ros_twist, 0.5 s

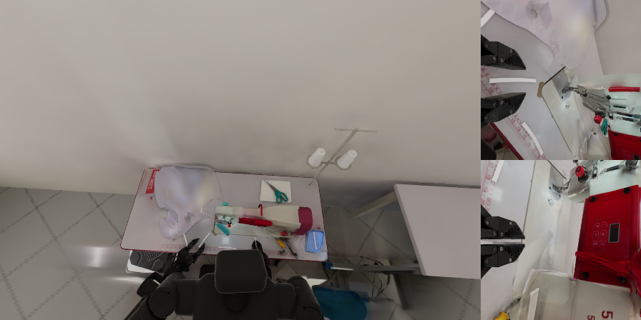R 227 -108 61, 82 15 -54, 18 -98 -1, 9. L 212 220 52, 72 -44 -54, -52 -85 0, 40. Camera 79 4 1325, 48 1 -88, 5 -100 2

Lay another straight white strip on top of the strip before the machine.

right_twist: {linear: {x: 0.000, y: 0.000, z: 0.000}, angular: {x: 0.00, y: 0.00, z: 0.00}}
right_gripper: {position: 0.000}
left_twist: {linear: {x: 0.000, y: 0.000, z: 0.000}, angular: {x: 0.00, y: 0.00, z: 0.00}}
left_gripper: {position: 0.040}
